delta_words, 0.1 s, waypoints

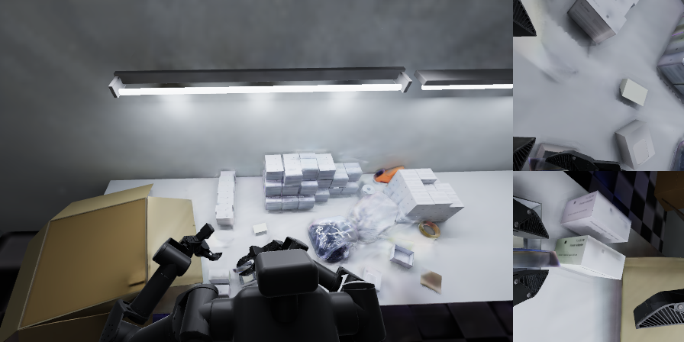R -84 1201 356, -75 62 -25, -32 -1 95, 39. L -200 1125 445, 46 82 35, 61 0 -79, 108. Camera 1263, 0 77 64, 100 0 0

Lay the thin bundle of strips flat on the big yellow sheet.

R up 40 tipaway 0 open 1 L up 1 tipnear 1 close 1
